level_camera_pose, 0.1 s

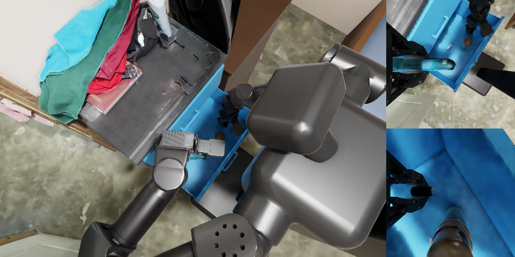R 175 1180 362, 1 100 0, -94 1 -35, 26. L -36 813 125, 0 100 0, -10 0 -99, 33. Camera 835, 0 96 27, 100 0 0
R544795340501600500406501465026 L491703281500600500490500401033

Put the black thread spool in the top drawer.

R545780342500600500406500465000 L491703281500600500490500401000
